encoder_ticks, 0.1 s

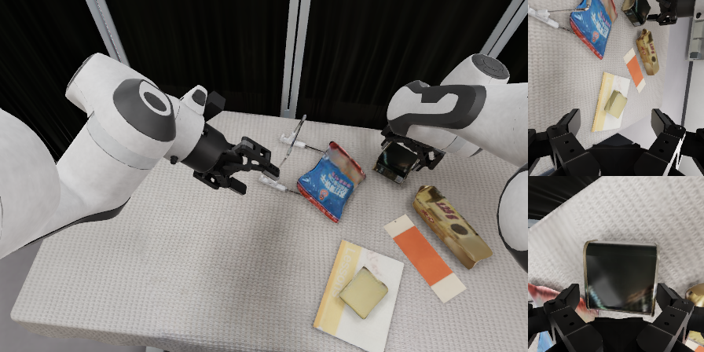R joints -6 35 5 -105 12 144 -26, 664 -245 66, 9 17 -98, -50 -85 -19, 85. L joints -2 -12 -2 -144 -56 121 -14, 432 80 255, 1 -71 -71, 2 -71 71, 79. Camera 85 25 831, 53 7 -85, 13 -99 0
1980,2445,2101,848,2188,3689,1749,85,2031,1915,2020,405,1410,3428,1885,79

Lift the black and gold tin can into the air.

2045,2495,2051,920,2127,3651,1836,85,2031,1914,2021,404,1411,3428,1884,79
